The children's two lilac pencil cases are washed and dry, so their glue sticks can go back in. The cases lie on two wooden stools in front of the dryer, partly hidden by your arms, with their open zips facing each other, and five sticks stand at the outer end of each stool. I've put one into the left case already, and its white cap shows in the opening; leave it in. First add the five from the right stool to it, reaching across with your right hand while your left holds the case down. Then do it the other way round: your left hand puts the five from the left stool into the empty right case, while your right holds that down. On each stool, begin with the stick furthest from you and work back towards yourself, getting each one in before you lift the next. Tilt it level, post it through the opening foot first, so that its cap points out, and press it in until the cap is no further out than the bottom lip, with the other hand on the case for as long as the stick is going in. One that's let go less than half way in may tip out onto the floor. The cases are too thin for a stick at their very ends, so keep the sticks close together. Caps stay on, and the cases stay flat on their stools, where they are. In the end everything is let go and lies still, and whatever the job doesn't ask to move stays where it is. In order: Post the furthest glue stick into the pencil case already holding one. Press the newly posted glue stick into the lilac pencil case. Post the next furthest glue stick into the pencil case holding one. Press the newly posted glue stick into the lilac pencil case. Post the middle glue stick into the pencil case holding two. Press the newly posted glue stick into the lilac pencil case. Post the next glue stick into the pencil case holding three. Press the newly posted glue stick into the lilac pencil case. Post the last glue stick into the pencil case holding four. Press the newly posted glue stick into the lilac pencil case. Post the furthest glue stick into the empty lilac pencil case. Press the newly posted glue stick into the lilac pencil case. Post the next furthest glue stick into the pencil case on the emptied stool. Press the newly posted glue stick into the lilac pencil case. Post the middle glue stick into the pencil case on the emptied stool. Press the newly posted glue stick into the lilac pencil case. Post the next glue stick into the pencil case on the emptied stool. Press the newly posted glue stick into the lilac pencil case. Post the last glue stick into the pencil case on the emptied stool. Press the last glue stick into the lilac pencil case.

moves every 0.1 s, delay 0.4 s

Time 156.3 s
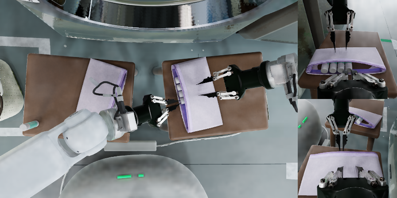C595 R545671252432571483476500597030e620573188 L534676244582554519523500403007e396613184

hold
L486489497502503504530
L471479493505506508530
L467474494508509510521
L471478491509512512505
L484486493505508507500
L482488494505507507500
L473489491507510511500
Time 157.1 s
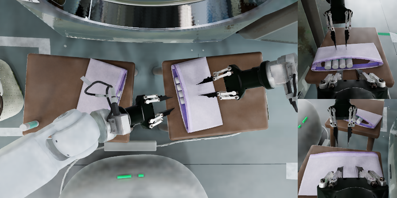C595 R545671252432571483476500597030e620573188 L526672243578561518518506402033e391607185

L481488497506506506500
L482489494506507506500
L473490489507510511500
L481489496505507507500
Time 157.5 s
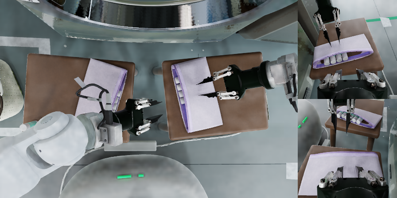C595 R545671252432571483476500597030e620573188 L519667239572568514505515401036e385599187

L482490494505507507500
L471492491507510511500
L480491495505507507500
L481492494505507507500
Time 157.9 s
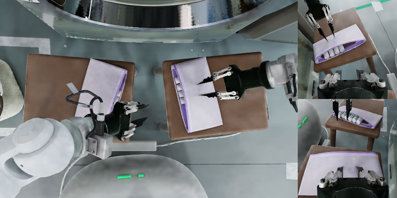C595 R545671252432571483476500597030e620573188 L508662238563577513490525404036e380589188

L471492491507510511500
L480492495505507507500
L481493493505507507500
L471493491508510511500
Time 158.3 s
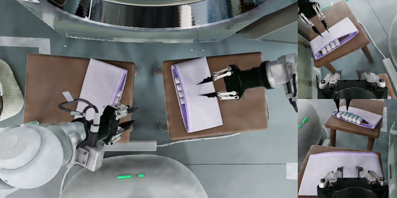C595 R545671252432571483476500597030e620573188 L499659235554583513476530408036e376582188

L481493494505507507500
L482494492504508507500
L471494492507510511500
L480495494505507507500
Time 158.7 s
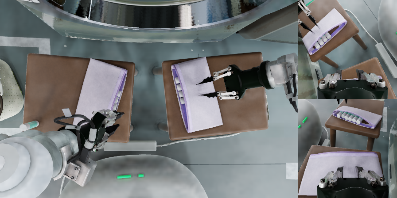C595 R545671252432571483476500597030e620573188 L490657233545588514463533413036e374576187

L481496492505507507500
L470495492508510511500
L480495492504507507500
L480497492504507507500
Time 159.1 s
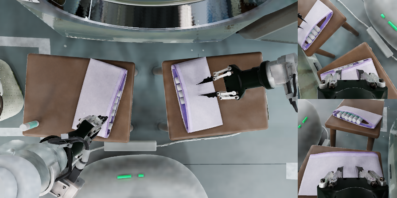C595 R545671252432571483476500597030e620573188 L478654231534592518447535423036e370569184

L470496494507510511500
L480497493504507507500
L481498493505507507500
L470498493508510511500
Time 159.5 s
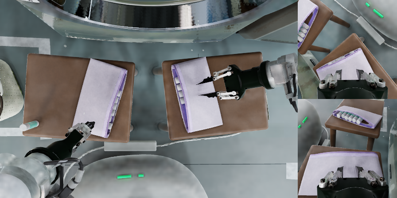C595 R545671252432571483476500597030e620573188 L469652229525594523435534432036e367566181

L479499492504507507500
L480499492504507507500
L470499495507510511500
L480500492504507508500
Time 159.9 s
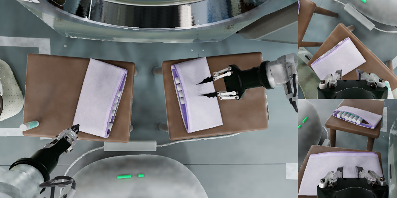C595 R545671252432571483476500597030e620573188 L458651228514594530423530443036e365563176

L480501493504507508500
L470502496507510511500
L478503493504506507500
L483506492503505506500
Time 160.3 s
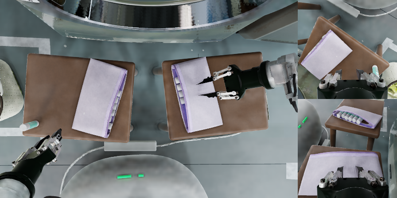C595 R545671252432571483476500597030e620573188 L448651226506593536414523455036e361561168

L480506497505508508500
L478507494503507508500
L488505494501503504500
L492506496501503503500
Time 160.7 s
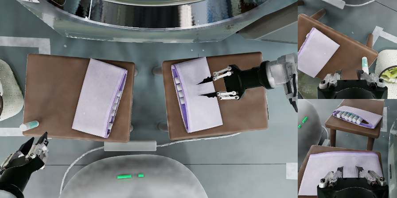C595 R545671252432571483476500597030e620573188 L439651225499590544407515466036e359560161

L491507499502504504500
L489508498502503504500
L491507498501503503500
L492506498501502503500
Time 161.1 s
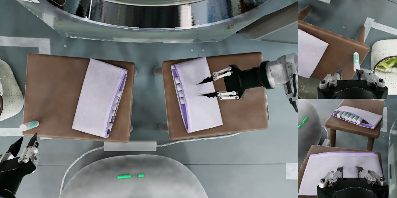C595 R545671252432571483476500597030e620573188 L432653225494588548404509473036e358559155

L492505499501502503500
L493506498501502503500
L492506499501502503500
L495505498
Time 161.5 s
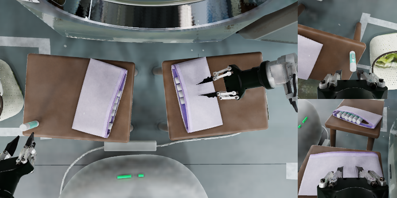C595 R545671252432571483476500597030e620573188 L429655225493585551402505479036e357559153

L497502498
L499501498
L499501498
L499501498
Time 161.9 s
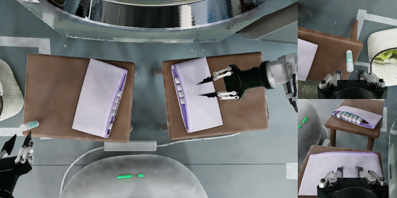C595 R545671252432571483476500597030e620573188 L427657226491584554402501482036e357559152

L499501498
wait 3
L499506503
L499510506
L499510507
L499508506
L499507506
L500507505
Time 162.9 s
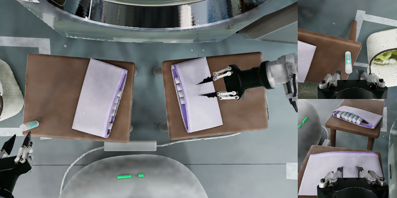C595 R545671252432571483476500597030e620573188 L426658226491584554402500482036e357559152

L500507505
L500507505
L500505504
L500502502
